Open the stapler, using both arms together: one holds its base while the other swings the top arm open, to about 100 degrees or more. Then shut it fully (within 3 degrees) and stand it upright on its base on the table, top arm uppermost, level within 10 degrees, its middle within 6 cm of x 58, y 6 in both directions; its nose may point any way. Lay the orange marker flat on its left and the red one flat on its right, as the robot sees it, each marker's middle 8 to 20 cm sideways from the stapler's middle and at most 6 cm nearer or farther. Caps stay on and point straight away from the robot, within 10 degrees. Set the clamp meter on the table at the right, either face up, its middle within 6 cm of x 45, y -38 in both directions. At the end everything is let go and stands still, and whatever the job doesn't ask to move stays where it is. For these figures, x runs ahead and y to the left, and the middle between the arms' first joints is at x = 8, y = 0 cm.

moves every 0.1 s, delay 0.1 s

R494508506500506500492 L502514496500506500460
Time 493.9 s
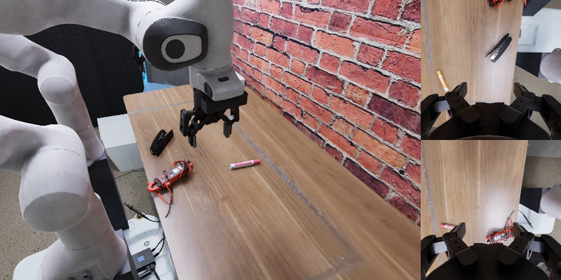C538 R502599375500600502410501456085e395515322 L447598486502600499411502454085e339516434

R489517511500512500492 L504529492500511500460
R485522515500516500493 L505538490500514500460
R481529518500518500500 L505548486500517501460
R479532519500520501500 L506553485500518502470
R481530517500519500500 L506550487500518502482
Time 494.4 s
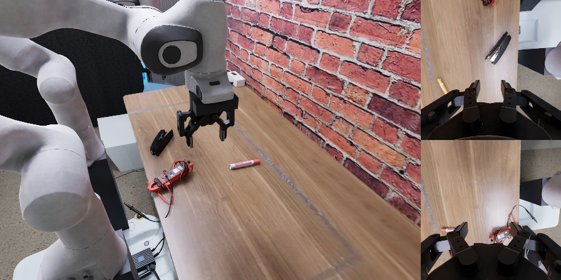C538 R498605380500600502404501471077e394515323 L448608483503600500405503468026e340515436

R481531517500520500500 L507551487500518502495
R481531517500521500500 L507552488500519502500
R482529515500520500500 L507549489500518502500
R482530515500520501500 L506551489500518503500
R482532516500521501500 L506552488500519503500
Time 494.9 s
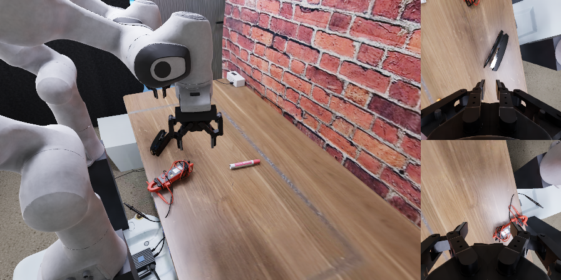C538 R491614386501600501400501494077e393515325 L450624479503600500401503489021e347512441

R484531516500520501500 L506549489500518502500
R483532517500520501500 L505551489500518502500
R482533518500521501500 L505552489500519502500
R483532517500520501500 L504550490500518502500
R482533517500520502500 L504552489500518503500
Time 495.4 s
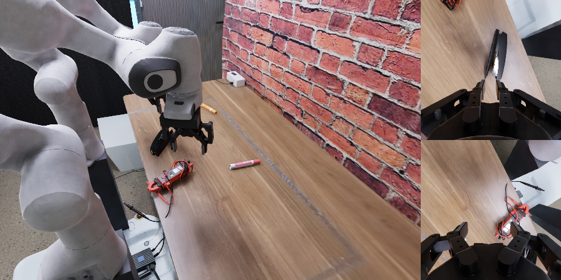C538 R485623392501600500402501519077e394515328 L453640474502600500401502511021e360509446

R482534518500521502500 L505553489500519503500
R482532517500519502500 L505551489500518503500
R480536520500521502500 L503538493500512502500
R477539522500524502500 L501526497500507502500
R481532518500519502500 L500514500500504502500
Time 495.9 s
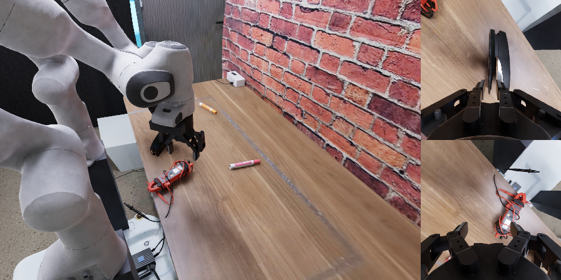C538 R479633398501600500410501543077e397513333 L454654470501600500404501527021e375507451

R480532517500518502500 L501506502500503501500
R481530516500518502500 L503503502
R482529516500518502500 L502503502
R485524512500514502500 L501504501
R487522510500512502500 L501504501
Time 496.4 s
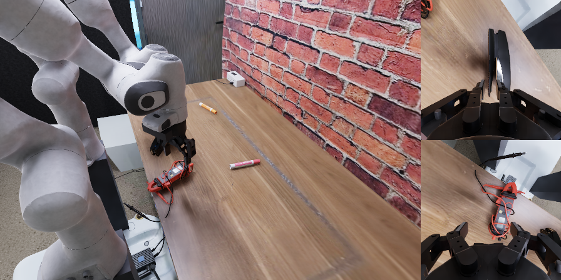C538 R474641404501600499420501560077e402511338 L454654471501600500404501528021e378508452

R489520509500511502500 L501504501
R490518508500511501500e511498516 L501504501
R490517508500510501500e510498515 L501504501
R492516506500509501500 L501504501
R493514506501508502500 L501504501
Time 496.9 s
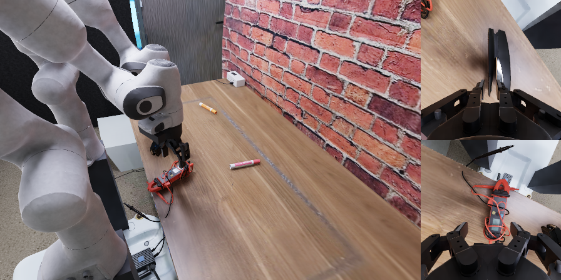C538 R471645406501600499426502567077e405510341 L454654471501600500404501529021e378508452

R494514506501508502500 L501504500
R494514506501508502500 L501504500
R494513505500507502500 L501503500
R495511504500505502500 L501503500
R496508503500504502500
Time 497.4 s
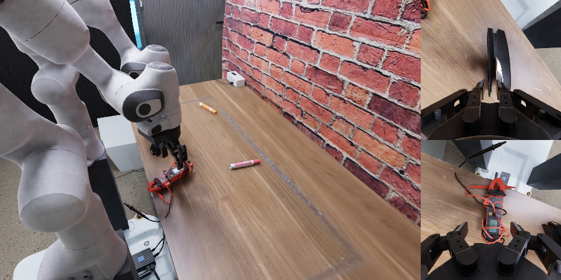C538 R469648407500600498431501572077e407510343 L454655471500600500405500530021e379508452

R498506503501503502500
R498506503501503501500
R498506503501503501500
R498506503501503501500
R497506503501503502500
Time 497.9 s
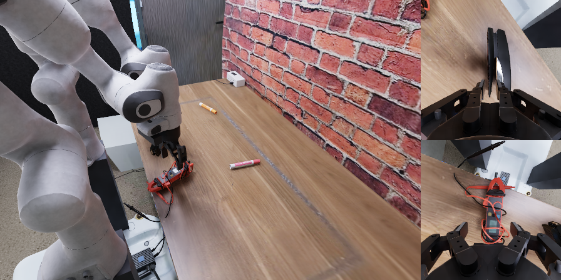C538 R469648408501600499431501572077e407510344 L454655471500600500405500530021e379508452

R497506503500503502500
R497506502500502502500
R497506502
R497506502
R497506502
R497506502
R498505503
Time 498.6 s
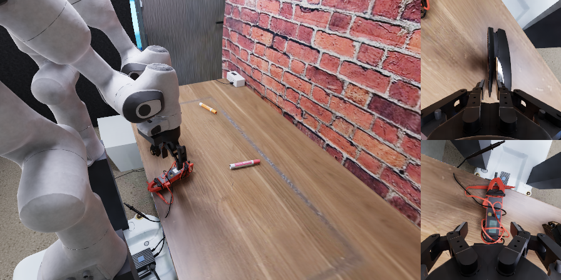C538 R469648407500600499431501573077e407510344 L454655471500600500405500530021e380508452

R499504503
R499502503
R500501503
R500500503
R500499502
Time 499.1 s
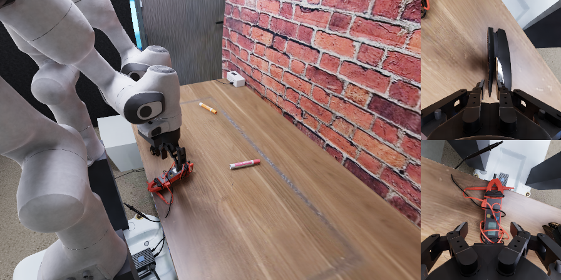C538 R468650408499600498432500573077e409510345 L454655471500600500405500530021e380508452

R500499502
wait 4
R498512503501503499500 L499507500
R496523504501504499500 L499514500
R495526503501504500500 L499516500
R495530499 L498521500
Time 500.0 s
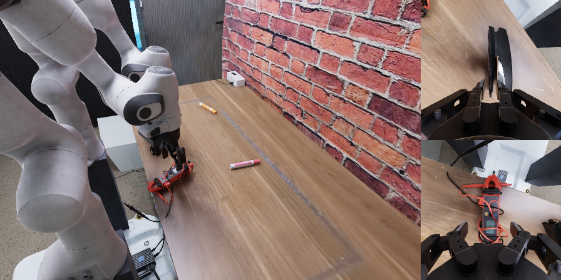C538 R468653410501600500435500576077e413509348 L455657471501600500405501530021e382508453

R497528496 L497522500
R500526494 L498521500
R500519493 L498515500
R500516493 L499510500
R500513494498498499500 L500504500
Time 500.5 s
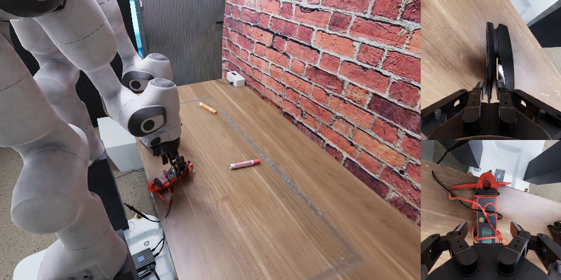C538 R467661411498600501437498577077e425509353 L454663471500600500405500530021e389509454

R501512494498497498500
R500512494498498498500
R500513494
R499513493
R499511493
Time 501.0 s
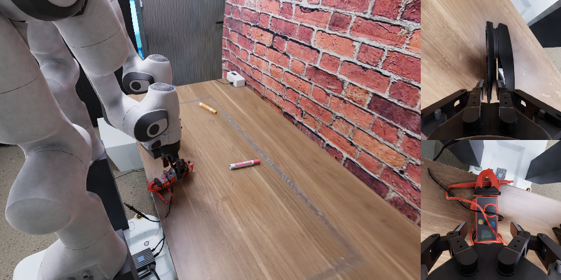C538 R468664411500600500437500577077e431510355 L454663471500600500405500530021e390509455

R498509493
R498506493
R499504493
R500502493499497499500
R500502493498497499500
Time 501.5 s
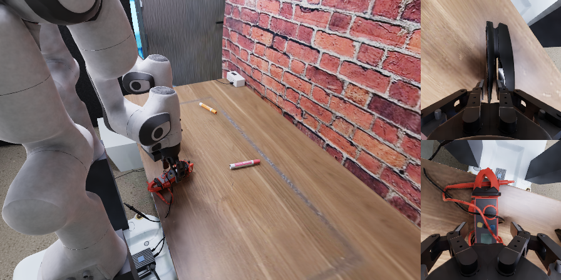C538 R467665411499600501437498578077e436510355 L454663471500600500405500530021e390509455

R500502493498497499500
R500502493498497499500
R500502493
R500502493
R500502493
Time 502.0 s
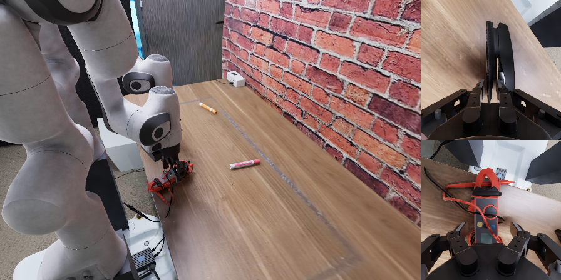C538 R467665411499600501436499577077e436510355 L454663471500600500405500530021e390509455

R499502493
R499501494
R500501496
R501500498
hold
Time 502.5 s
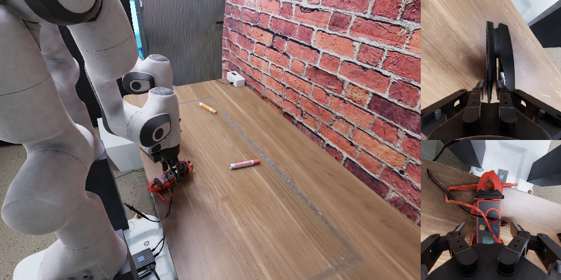C538 R467666409499600499435500576077e436510355 L454663471500600500405500530021e390509455

hold
hold
R501500499500500500460 L500501500500499500479
R501500499500500500460 L500500500500499500479
R501500499500500500460 L500500500500500500482
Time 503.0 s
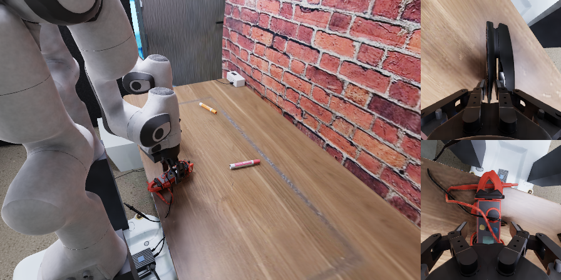C538 R467666409499600499435500576060e436510355 L454663471500600500405500530011e390509455

R501500499500500500460 L499501500500500500489
R501500499500500500460 L500500500500500500489
R500500499500500500462 L500500500500500500489
R500500499500500500463
R500500499500500500463
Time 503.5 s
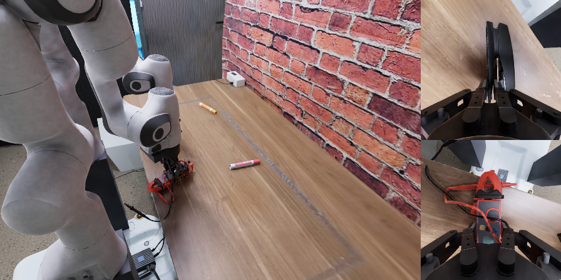C538 R467666409499600499435500576037e435510355 L454663471500600500405500530011e390509455

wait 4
R501489498 L503490500498499501490
R503479497500498500490 L507480499497498502490
R508463493500494499490 L514462499493496504490
R513448491499491497490 L521445498491495505490
R526447490500486494490 L525441495488493505490
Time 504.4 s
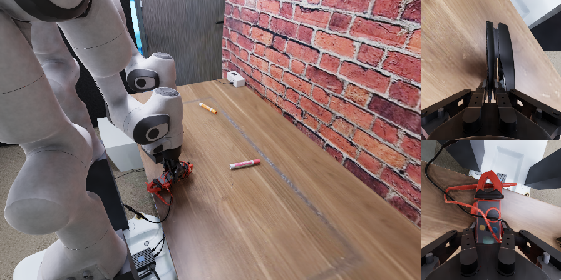C538 R468663406494600499433497574037e428509353 L457659471495600494404496526011e389509455

R536451489501482494490 L525443492486492505490
R534463490502483495490 L519455491487493504490
R534477486502482498490 L516468490486492506490
R535487484501480499490 L515477489485492507490
R531492485500482500490 L513484491486493507490
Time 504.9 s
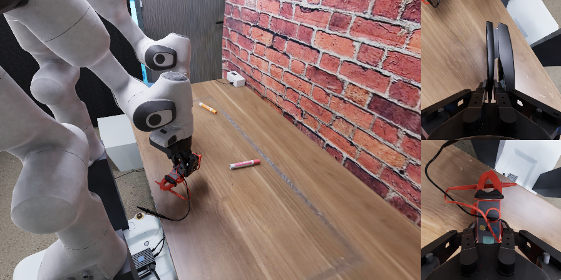C538 R479651401499600499420500560037e414509347 L466646468491597477402495517011e386509455

R534494481500481500490 L516491492486493508490
R536496480500479500490 L519495491484492510490
R532497484500481500490 L517497492486493509490
R534497483500480500490 L519497493485493509490
R536497483501479500490 L519496492484492510490
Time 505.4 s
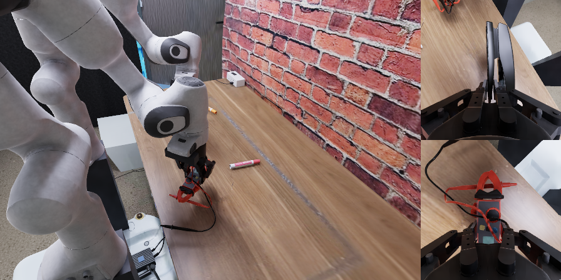C538 R491651389500600498407500538037e419508347 L472643463485589457401487508011e395511457

R534497486501481500490 L516494494486493509490
R536497482501481500490 L517493494485492509490
R537498479501479500490 L518492494484491509490
R533497482501481499490 L515491495485492508490
R535497479501480499490 L516491495485492509490
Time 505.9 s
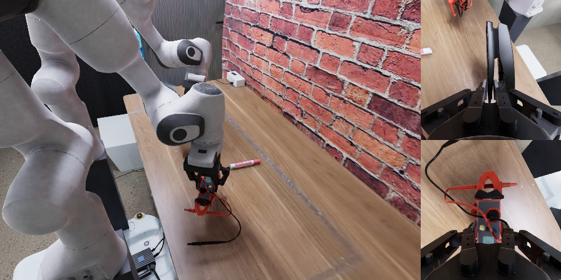C538 R501651379499600499401499515037e425508345 L479644459482578439402479501011e407516461

R535497476501479499490 L518490494484492509490
R533497479501481499490 L516489494485492509490
R534497475500481499490 L517489493484492510490
R535497472500479498490 L518489492484491511490
R532497475500481498490 L516488493485491510490
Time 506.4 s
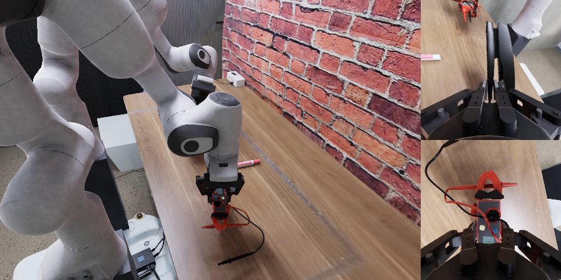C538 R510651368499600499400498491037e431508344 L485645456483564425404471497011e417523465

R533502473501480499490 L519487491483490511490
R533506471500478499490 L522486489481489513490
R528506481500483499490 L517485492485492511490
R524515486500484499490 L519485492483492511490
R521524492500484499490 L521484491481491512490
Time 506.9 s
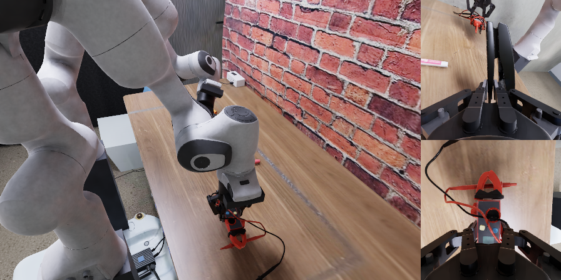C538 R517653356499600499405498470037e438509342 L492646452487547413409460492011e425531470

R518527497500486498490 L523482489479489513490
R516527500500489499490 L524482490478489513490
R514521502501493499490 L522483492480491512490
R515515503501495499490 L519482494482493511490
R515509503500496498490 L513481498487496508490
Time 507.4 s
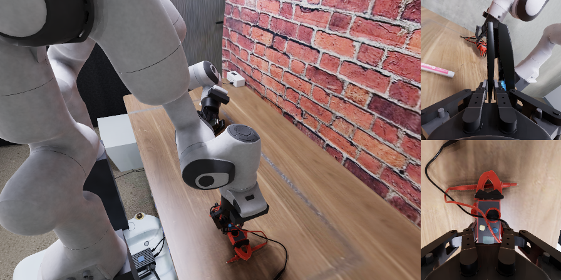C538 R518664355498600500409498459037e449511341 L500646448495525403415448491011e431539475

R515505503500497498490 L508479500491498506490
R513502503 L504477502494500504490
R512501503 L502475503496500503490
R512499503500499498531 L501475503496500503490
R512499503500499498531 L500476502496500503490
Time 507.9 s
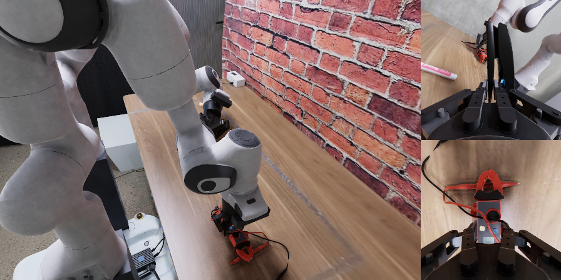C538 R518665355498600499409498458037e452512341 L502647447497521402416446491011e434543477

R512499503500499498531 L500476502496500503490
R511499503500499498522 L500476502496500503490
R511499503500499498511 L500476502496500503490
R511499503 L500476502496500503490
R511499503 L500476502496500503490
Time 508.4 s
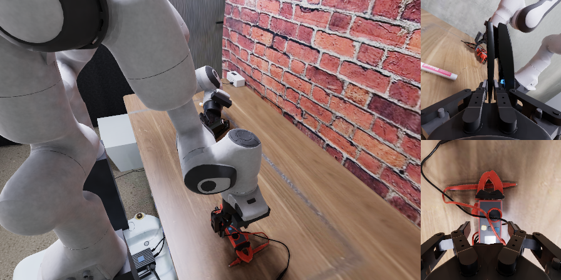C538 R519665355499600499409499458068e453512341 L502646447497520402417445492011e433543478

R510499503 L500479502497500502490
R510499503 L499484502
R509500503 L497490501
R508500503 L496494499
R507500503 L496495498
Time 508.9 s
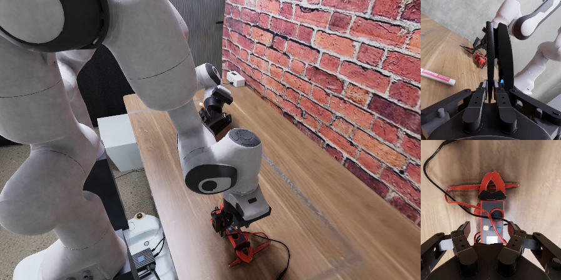C538 R519665355500600499410499457068e452512341 L503642448497516401418444493011e433543479

R507485502500499499500 L496496498
R507471502500498498500 L495497499
R506456503499497498500 L495498499
R503444504499496497500 L495499499
R500437506499496496500 L494499499
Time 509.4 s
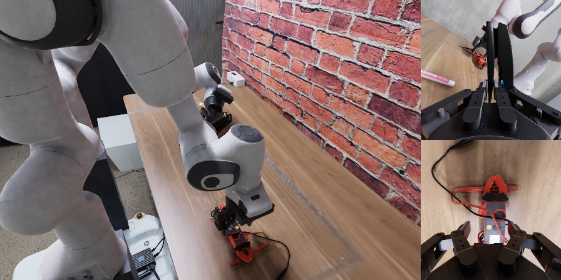C538 R521661355500600499410500456068e449511341 L503641448497516401418444493011e432542479

R492439515499493494491 L494499499
R485444524499490492491 L494499499
R478451532499489492493 L494500499
R471462539498487491500 L494500499
R467470542497486490500 L495500499
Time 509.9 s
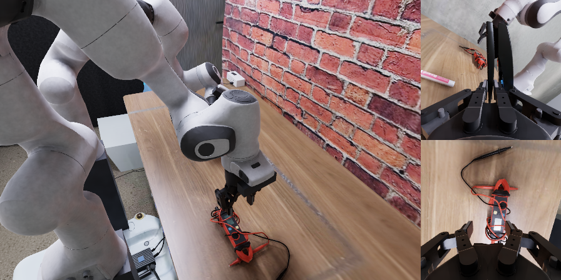C538 R521642361509599496417506445059e427508342 L503641448497516401418444493011e432542479

R467477540497486490500 L495500500
R468479540498487489500 L496500500
R470480540498487488500 L496500500
R473481538498488488500 L496500500
R472480538498487487500 L496500500
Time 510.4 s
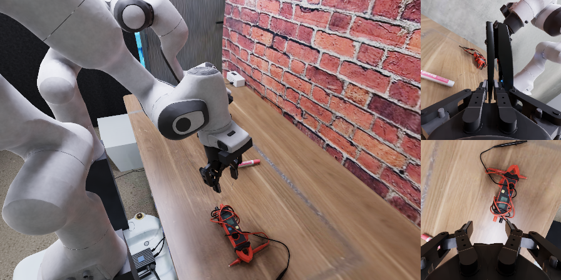C538 R512636377521598495430511429059e411509342 L503641448497516401418444493011e432542479

R473480538497487487500 L496501500
R474480535497488487500 L496501500
R474480535497487487500 L497501500
R475480535497487486500 L498501500
R476481533497487486500
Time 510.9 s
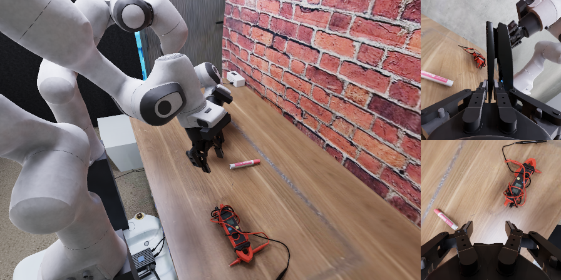C538 R503631393534594497446517418059e400512340 L502641448496516401418443494011e432542479

R476481534496487486500
R477481534496487486500
R478481533496487486500
R482481536497487486500
R486481539497487486500
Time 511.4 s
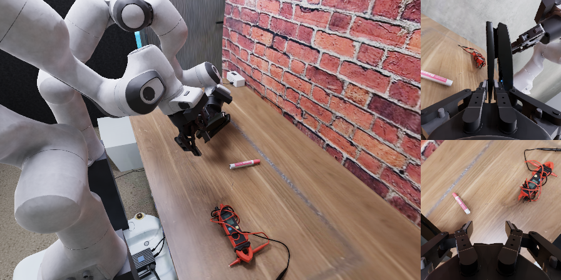C538 R495626407547589500464519409059e392515339 L502641448496517401418443494011e432541479

R488481543497487487500
R494483546497488488500
R501485547497489488500
R506488546497490489500
R507493536497493492500
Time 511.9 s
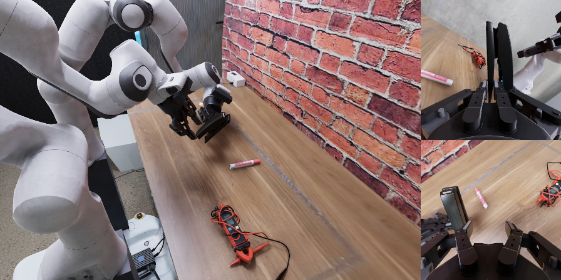C538 R491621423559581506484520403059e388517343 L502641448496517402418443493011e432541479

R507497533498494495500
R507500530499495497500
R507501528499496498500
R506502525499497498500
R505502522
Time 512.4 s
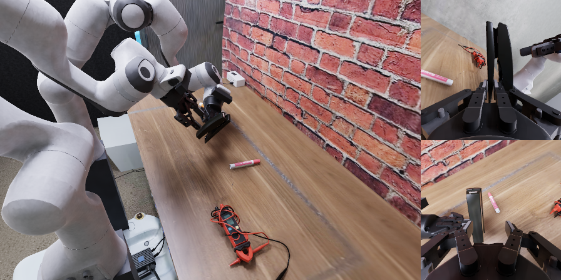C538 R494620432563577509492518402059e389517350 L502641448496517402418443493011e432541479

R504502519500498499500
R503501517
R502501515500498499500
R502502515
R502502515500498499500
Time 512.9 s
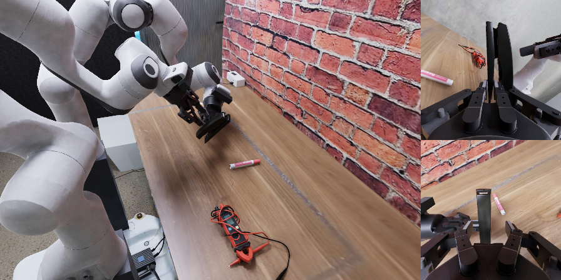C538 R495620437564576510495517402059e391517355 L502641448496517402418443493011e432541479

R501502512
R501502509
R500502506
R499502505
R499502505
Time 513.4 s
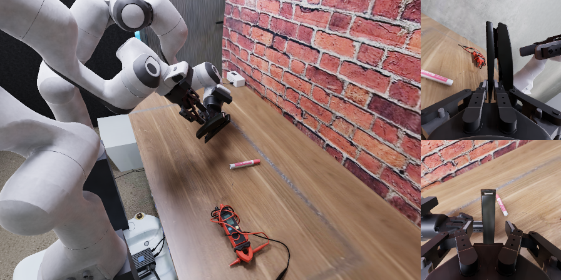C538 R496620439565576511496517402059e392518357 L502641448496517402418443493011e432541479

R499502505
R499502505
R499502505
R499502505
R499502505
R500501503
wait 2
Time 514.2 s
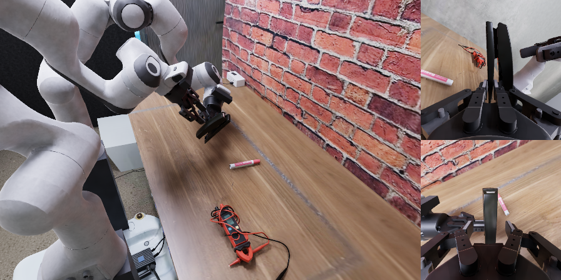C538 R495620440564576511496518402059e392517358 L502641448496517402418443493011e432541479

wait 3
R507508500500500501500
R513517501500500503500
R517522502500500504500
R519523502500499505500
R516519503501499505500
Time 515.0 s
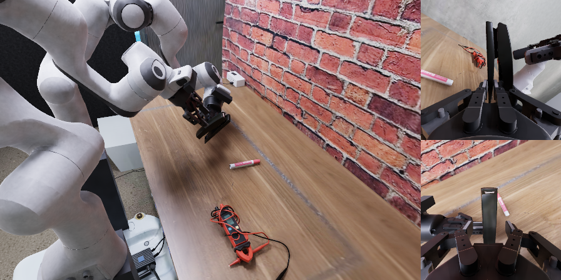C538 R500625440563577511496517401059e396517362 L502641448496517402418443493011e432541479

R512515503501499505500
R506509503501499503500
R501505502
R498503501
R498502500
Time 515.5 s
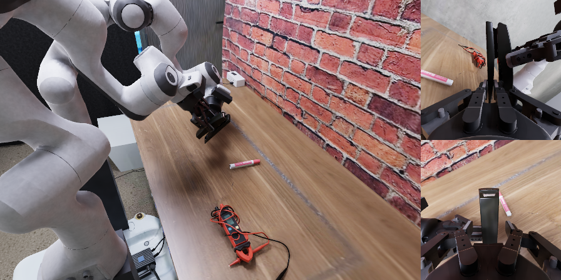C538 R503629441560579513496519402059e403516366 L502641448496517402418443493011e432541479

R498501499499500500460
R499501499499500500460
R500501498499500500460
R500501498499500500460
R499501498499500500471
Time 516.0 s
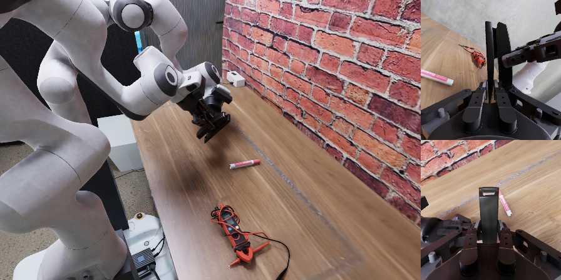C538 R503629441560579513496518402029e404516366 L502641448496517402418443493011e432541479

R499501498499500500470
R499501498499500500470
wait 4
R498499498499499504490
R496498498499499507490
R494495498500497514490
R492493498500496520490
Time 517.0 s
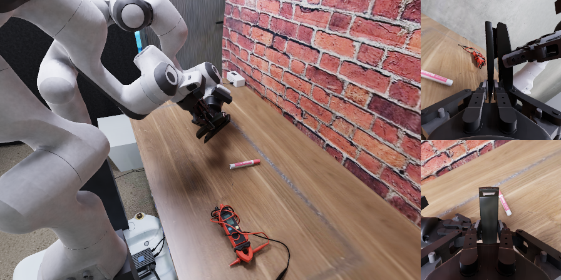C538 R502628440557581512496518402029e407514363 L502640447496517402418444494011e432541478

R491492499501495526490 L500502502
R490493501501494528490 L500504503
R491493501501494529490 L500505504
R491491501501494527490 L500503504
R492488500501495526490 L501501504
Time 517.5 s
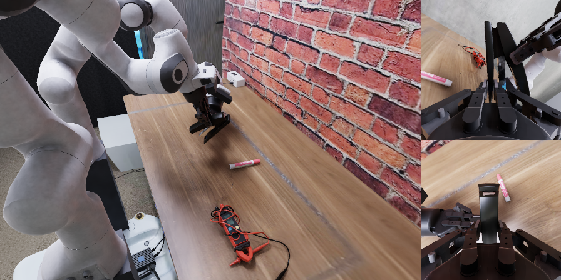C538 R500625439528595515496517402029e420509351 L501641447496518402418443493011e431541478

R492486500501495526490 L502500503
R494485500502495526490 L503499504
R494485500502495527490 L503499504
R496485500503494527490 L504499504
R496485500503494527490 L504500505
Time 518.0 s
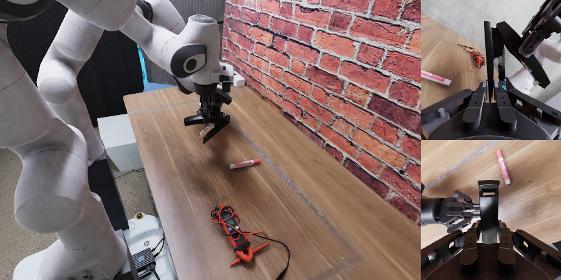C538 R498620439496599516495516401029e428508350 L501641446496517402418443494011e431541478

R498485500503494527490 L504500505
R498484500503494527490 L504500505
R499484500503495527490 L504499506
R500484500504495527490 L505499506
R502483500504495528490 L505499506
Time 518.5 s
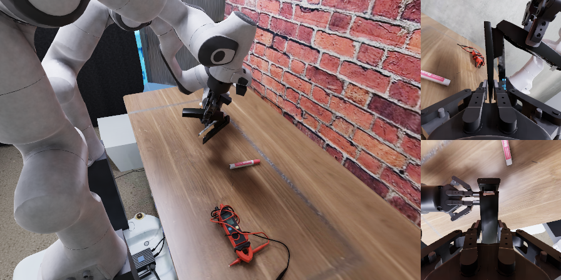C538 R498616438464592516496515401029e441510352 L501641446496517402418443494011e432541478

R502483500504495528490 L505499506
R503483500504495528490 L505499506
R504483501504495528490 L505499507
R505483501504495528490 L506499507
R506483501504495528490 L506499507
